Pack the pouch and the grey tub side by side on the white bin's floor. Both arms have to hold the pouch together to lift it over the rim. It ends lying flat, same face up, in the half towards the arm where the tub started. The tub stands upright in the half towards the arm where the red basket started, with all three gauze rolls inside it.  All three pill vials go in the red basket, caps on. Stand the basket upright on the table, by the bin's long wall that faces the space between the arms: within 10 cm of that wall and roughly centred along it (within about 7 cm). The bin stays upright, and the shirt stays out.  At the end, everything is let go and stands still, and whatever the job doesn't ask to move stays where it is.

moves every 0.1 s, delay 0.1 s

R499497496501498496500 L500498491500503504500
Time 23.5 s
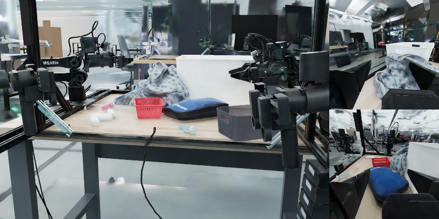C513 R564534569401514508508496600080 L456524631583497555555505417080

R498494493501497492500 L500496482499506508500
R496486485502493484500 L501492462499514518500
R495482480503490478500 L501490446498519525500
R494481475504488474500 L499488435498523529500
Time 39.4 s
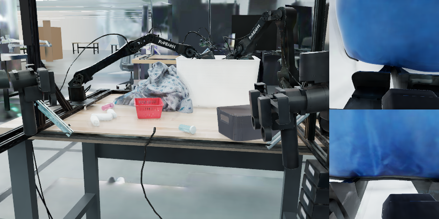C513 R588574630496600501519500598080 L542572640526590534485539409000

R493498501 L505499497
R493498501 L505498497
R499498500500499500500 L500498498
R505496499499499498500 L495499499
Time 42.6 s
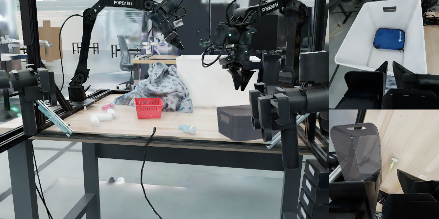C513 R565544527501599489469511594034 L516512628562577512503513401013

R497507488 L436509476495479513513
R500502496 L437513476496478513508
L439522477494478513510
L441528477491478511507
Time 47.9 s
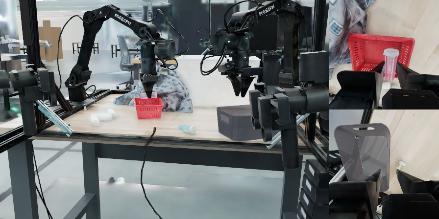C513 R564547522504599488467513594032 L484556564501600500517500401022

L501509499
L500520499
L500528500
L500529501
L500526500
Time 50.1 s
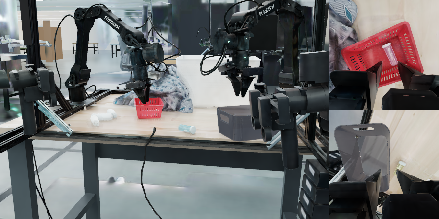C513 R564547522504599488467513594032 L481561566520598498464505407033

L488491507499538487500
L487491506497538487500
L488490505494538488500
L487490506493538489500
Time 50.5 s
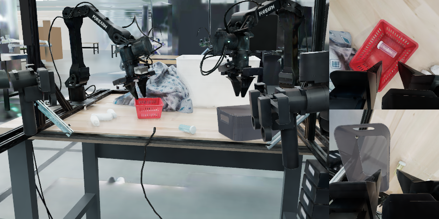C513 R564547522504599488467513594032 L476557569531593481423513437033

L487490506493536490500
L487491505493535490500
L491493503495525493500
L494495503497516496500
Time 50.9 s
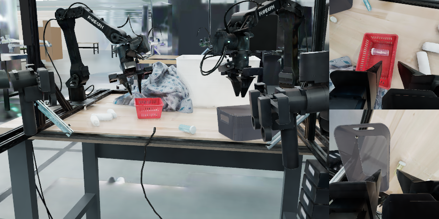C513 R564547522504599488467513594032 L471554570528586457404520478033

L497498501499507498500
hold
hold
hold
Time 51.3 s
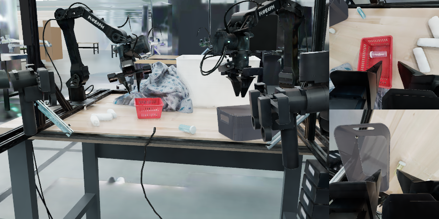C513 R564547522504599488467513594032 L470553571525585453403522488033

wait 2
L501509498
L503518495
L503523493500500501500
L503524492
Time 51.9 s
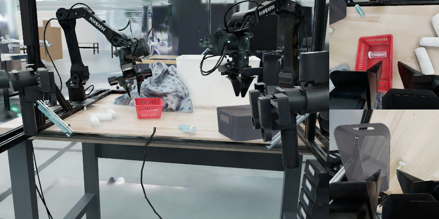C513 R564547522504599488467513594032 L471558569525585453403522488033

L503522493
L503519494
L502512497
L500507499
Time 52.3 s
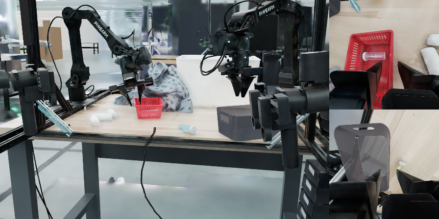C513 R564547522504599488467513594032 L472565567525585453403522488033

L500504499500500500467
L500503500500501500468
L500501500499501500481
hold
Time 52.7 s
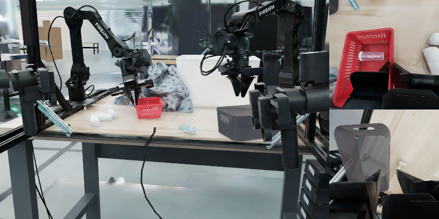C513 R564547522504599488467513594032 L472567567525584452403521488003

hold
hold
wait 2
L500492500501499501498
L500483500
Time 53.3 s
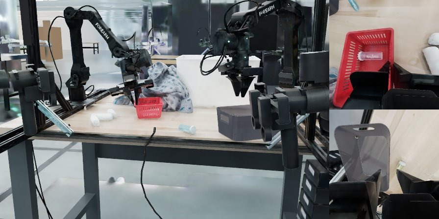C513 R564547522504599488467513594032 L472566567525584452403521488003

L501461500500498500498
L500445500
L509443498499495499498
L516451497500493500498
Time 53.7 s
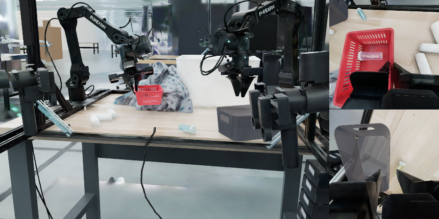C513 R564547522504599488467513594032 L473551566525585453403520486003

L538467493500484499498
L554480490500477499498
L564489488499473500498
L567489488499473500498
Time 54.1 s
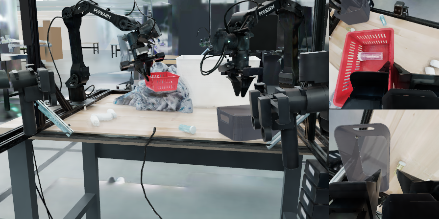C513 R564547522504599488467513594032 L489539564536585461410521463003

L567490488499474500498
L566490489499473499498
L567497494499470499498
L567504498499468500498
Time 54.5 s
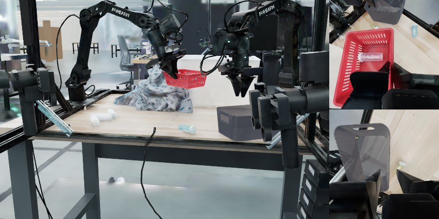C513 R564547522504599488467513594032 L515537560548584476429521432003

L562516507499470500498
L556527514499472500498
L548536522499474500498
L541538523499476500498
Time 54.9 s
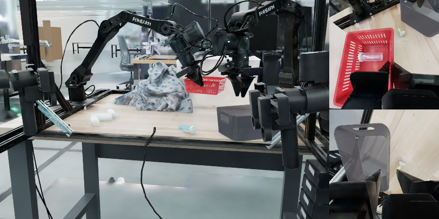C513 R564547522504599488467513594032 L538546563553585497462520410003

L528529519500482500498
L519519512500488499498
L509507506500494499498
L503501502
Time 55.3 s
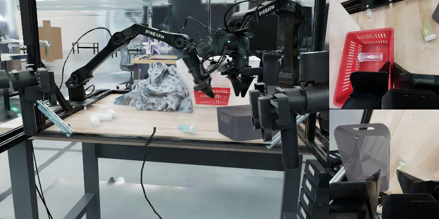C513 R564547522504599488467513594032 L548558570553585509484521404003

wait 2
L501498500
L501498500
L501498500
hold
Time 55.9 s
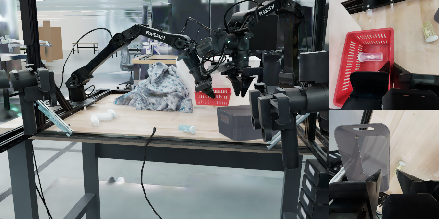C513 R564547522504599488467513594032 L548557570553584509484521403003

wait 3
R499510499 L501504501
R499519498 L500512501
R499525498 L500515501
R499526498500499500500 L500516502
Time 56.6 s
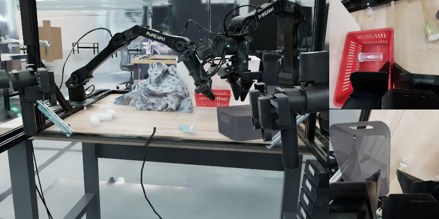C513 R564552521504599488467513594032 L548560570553584509485521403003

R499523498 L500515501
R500520498 L500514500
R500513499 L500509500
R501508499 L500504499
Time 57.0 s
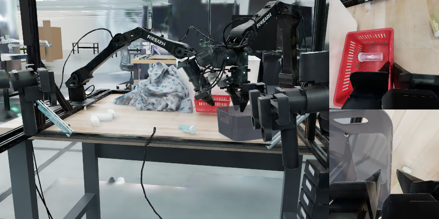C513 R564560521504599488467513593032 L548566571553584510485521403003

R500504500500500500468 L500503499500500500524
R499503500500500500468 L500503500499500500524
R500501500500500500481 L500503501500500501518
L499502500
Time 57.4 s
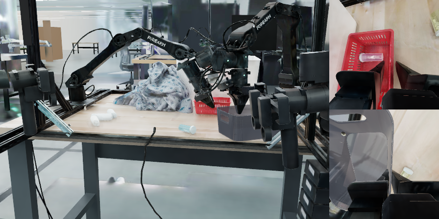C513 R564562521504599488467513593003 L548566571553584509485520403024

hold
hold
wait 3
L497492499
L493484498
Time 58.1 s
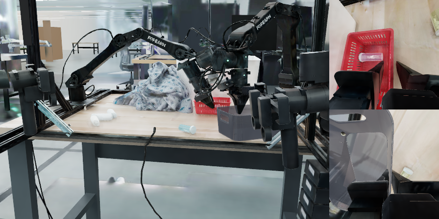C513 R564562521504599488467513593003 L548566571553585509485520403026

L485470498
L478460497500501501500
R501493501500501500497 L464473496502508505505
R501484500500503500497 L452490497503513508505
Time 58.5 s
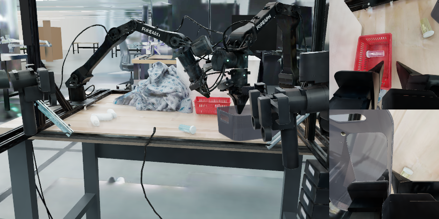C513 R564562521504599488467513594003 L541554570552585509483521404027

R494478503500508500497 L441504496504517510508
R488476507499513500497 L435507496504518510505
R473483516499524500497 L432508497504519511508
R462491523499533500497 L432509496504520511505
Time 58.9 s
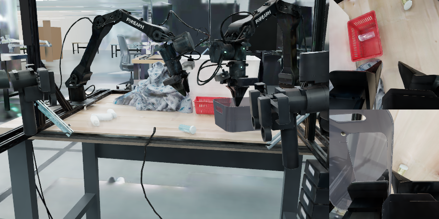C513 R561555523503599488481513597003 L518554568541591502459521411035

R454496527499539500497 L432508497504520511507
R453496528499539501497 L432508497504519511505
R452496529499539501497 L432508497504519512506
R453496529498540500497 L432508497504519512500
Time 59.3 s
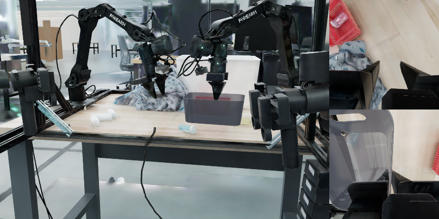C513 R543553533496599488532513594003 L492556566527596498433517427044

R453495529498540500497 L432507496504519511505
R453496528498539501497 L431508497504520511500
R455497527499537501497 L434507498504519511500
R456496527499536501497 L437506498504518511500
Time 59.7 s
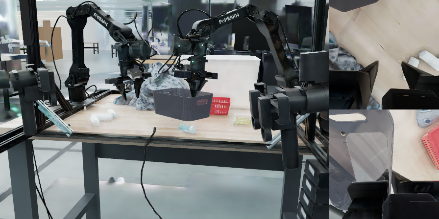C513 R524553545490599491577514563003 L465558564511599498415508449049

R468497519499526500497 L454504499503512508500
R479497512499517500497 L469504499502508505500
R491498505500507501497 L487502500500504502500
R497498502 L495501501
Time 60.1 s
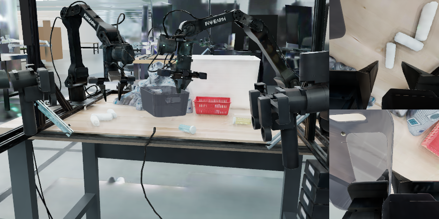C513 R513553552488599494593513534003 L449560563501600500407501463049

hold
R499497500
R499498500
R499498500
hold
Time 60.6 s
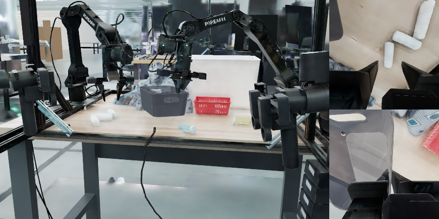C513 R513553552487599495593514533003 L448560563501600499407501464049

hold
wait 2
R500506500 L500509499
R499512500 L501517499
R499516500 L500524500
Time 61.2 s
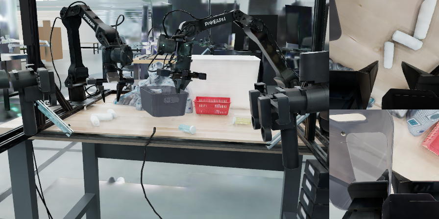C513 R513554552487599495593514533003 L448562563501600500407501464049

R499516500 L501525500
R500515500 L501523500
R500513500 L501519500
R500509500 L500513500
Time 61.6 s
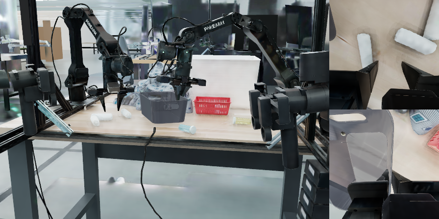C513 R513560552487599495593514533003 L448571563501600500407501464049

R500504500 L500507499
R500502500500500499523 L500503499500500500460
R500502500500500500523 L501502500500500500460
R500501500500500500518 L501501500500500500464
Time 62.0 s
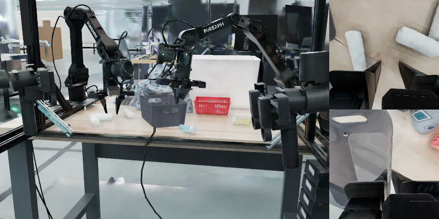C513 R513561552487599495593514533015 L448574563501600500406501465026

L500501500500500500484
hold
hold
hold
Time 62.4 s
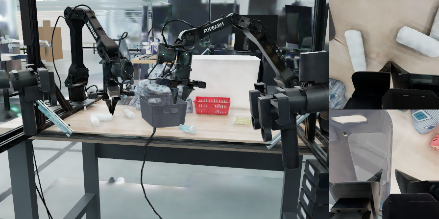C513 R513561552487599495593514533026 L448574563501600500407501464000

hold
R501490501 L500492500500500499514
R502480501 L500485500499500499507
R505465500500498500500 L507476501497499499517
R508457499500497500500 L514471503495498498512
R526475493502485499507 L528474505492498496535
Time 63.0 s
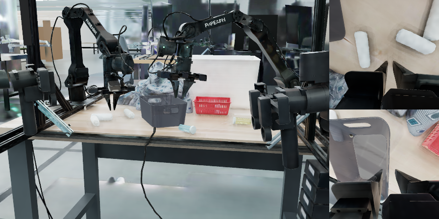C513 R514552552488599495593513535026 L450568564502600497407501463015

R542497487503474499507 L539480507489497496527
R556513481504465498513 L533487506491497497522
R563517479504462498509 L523491504494498497508
R567519478505461498511 L510497501
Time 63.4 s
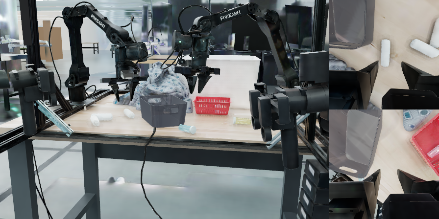C513 R532550547492600494574510566038 L462560566507599485408500460049

R567519478504461498506 L504499501
R566517479504462498508
R565517480504463498505
R548513485503472498500
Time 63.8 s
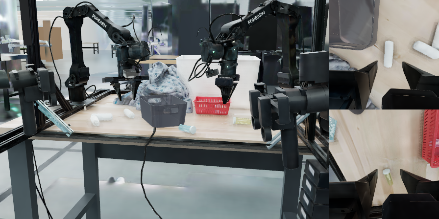C513 R559557538498600496529504596049 L464560567508598484409501459051

R531509490502481499500
R513503496501492500500
R504501499
hold
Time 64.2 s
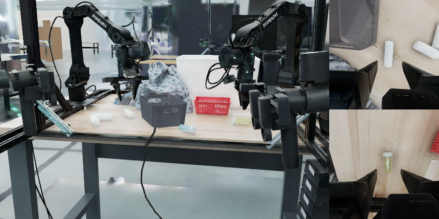C513 R570560535501600498506502600050 L464560567508598484409501459051

hold
hold
R499508500 L501508497495501498500
R499517500 L503517494491501496500
R499524500 L504523492489501496500
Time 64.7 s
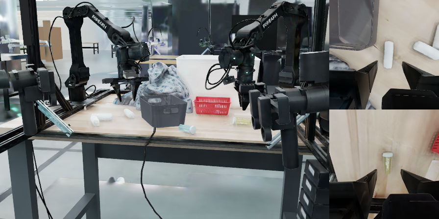C513 R570562535500600498506502600050 L464562566509598480408501460051

R498525501500501500500 L504524492488501496500
R499523501 L502522495493501498500
R500520500 L501519497
R500513500 L501512498
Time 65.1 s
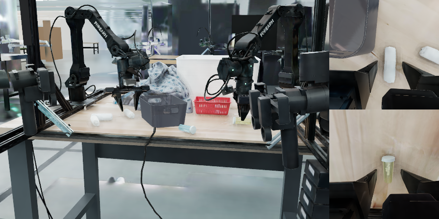C513 R570571535500600498507502600050 L465571563514594468408500461051

R500507500 L499508499
R501504500500500500460 L500504500500500500460
R501503500500500500460 L499503500500500500460
R500502500500500500462 L500502500500500500462
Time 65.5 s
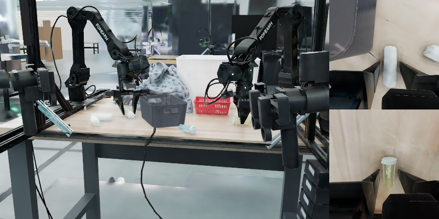C513 R570574535500600498507502600031 L465574563514594468408500461029

R500501500500500500477 L500501500500499500481
R500501500500500500477 L500500501500500500485
R500501501500500500477 L499500500500500500485
L499500500500500500485
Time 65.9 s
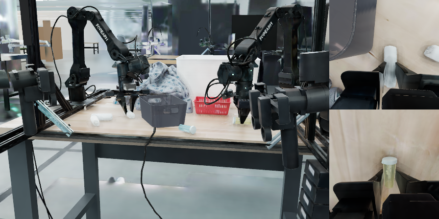C513 R570574535500600498507502600023 L466574563514594468408500461016

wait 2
R501492500500499500490 L499490501
R501483500501497500490 L500479500500498500490
R495474508501489500490 L501456500499496500490
R491471517501482500490 L499441501499494502490
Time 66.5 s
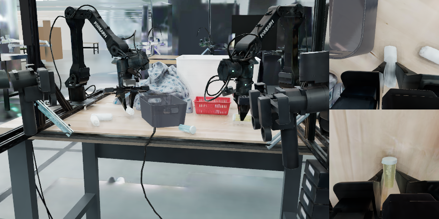C513 R569570535500600498504502600023 L465568563514594468408500460016

R482474534501471501490 L508444494497488502490
R476478545502463501490 L514457489496481503490
R472482551503459501490 L530478479494470505490
R472484550503459500490 L543491470492463506490
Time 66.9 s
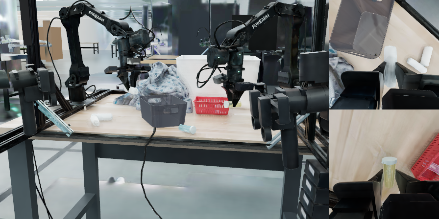C513 R562560549501600499462501593023 L470549560518593468419495442016

R471489552503459500490 L542499470491459507490
R470491553503458500490 L537499474491458507490
R471495551502459500490 L536499475491457508490
R473497550502461500490 L540498473490456507490
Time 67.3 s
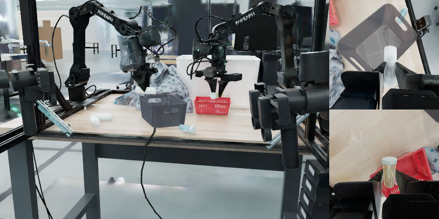C513 R550556569501600500418501557023 L485548549527591470464480409016

R481500536502472499490 L541498472491457507490
R486499524501482500490 L540498472491458507490
R494500509500492500490 L530498479493469505490
R498500503 L519499487496480503490
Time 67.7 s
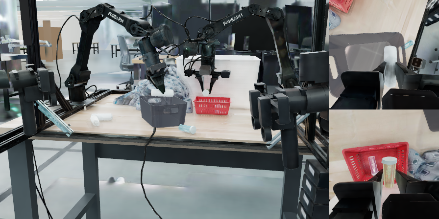C513 R543555583501600501403501524023 L501549537535591478527468409016

L509500494499492501490
L503500498
hold
hold
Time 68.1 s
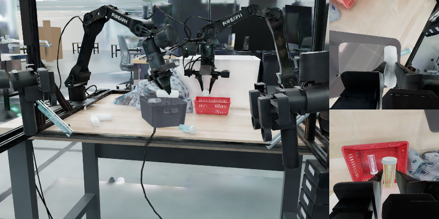C513 R543556582501600501403501524023 L503549536535591480533468411016

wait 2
R500510499 L500514501
R501520498 L501529501501502500490
R501528498 L501539501501503500490
R501530498 L502541501501503499490
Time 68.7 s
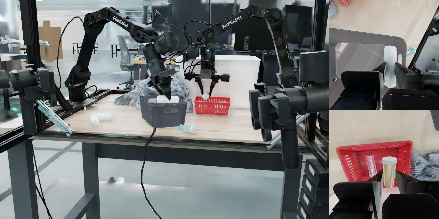C513 R543561582501600501403501524023 L503556537535591480531468410016

R501526498 L501536501
R501523498 L501531500
R500516500 L501521500
R500510500 L500514500
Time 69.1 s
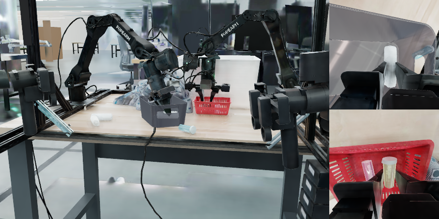C513 R544570581501600501403501524023 L503570537535591479529469410016

R500504500500500500514 L500506500500500500521
R500502500500500500510 L499503500500500500521
R500500500500500500509 L500500500500500500517
hold
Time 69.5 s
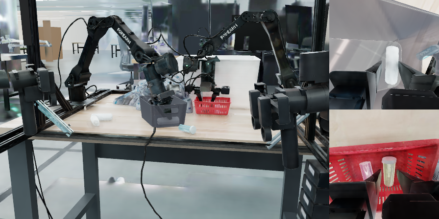C513 R544572581501600501403500524033 L503572537535591479529469410035

hold
hold
hold
R501491500 L500492500501501500500
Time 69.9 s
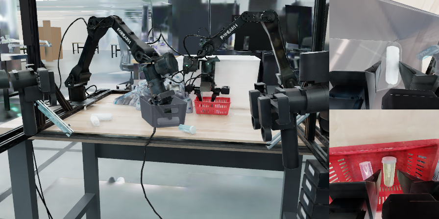C513 R544572581501600501403500524033 L503572537535591480529469410036

R501481499500499500500 L500482500501502500500
R497468491500495501500 L488470500503511500500
R494462483500491501500 L476462500505518501500
R487467461500484502506 L459461499508528502506
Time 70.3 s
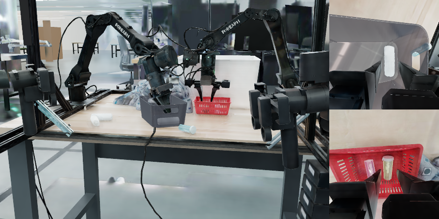C513 R543563579500600501402500520033 L501564537533592479521472406036

R481476444499479504506 L448463500510534502506
R479482434499476504508 L443469500512538502507
R479483435499477503505 L441473500512538502505
R479484435500477504508 L439485500512539502506
